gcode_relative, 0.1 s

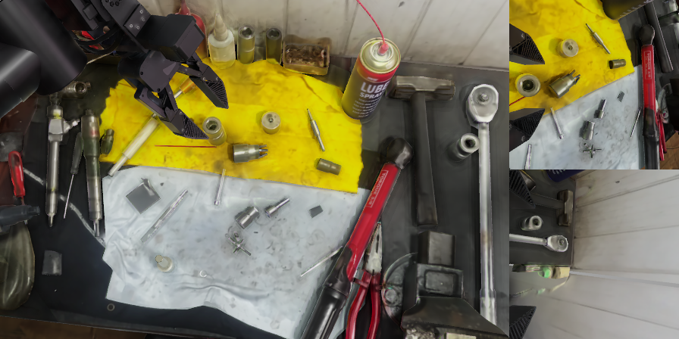R 487 -333 199, 79 21 -58, 27 -96 2, 103. L 454 154 82, -12 -58 -81, -98 21 0, 53. Camera 173 -10 848, 28 9 -95, 31 -95 0

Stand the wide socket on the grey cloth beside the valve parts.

T2 G91 G1 X0.1 Y0.1 Z-6.5 A0.0 B0.0 C0.0 S53.6
